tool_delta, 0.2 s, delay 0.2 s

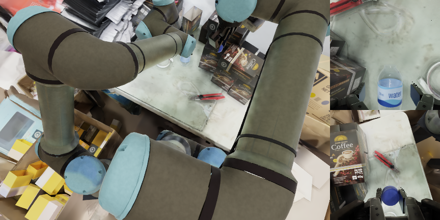R 191 525 453, 0 100 0, -73 0 -69, 30. L 102 784 628, 34 94 -5, -93 35 12, 76. Camera 865, 1 93 38, 100 -1 0

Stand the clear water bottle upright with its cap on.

R500500500500500500470 L475506523493500500499
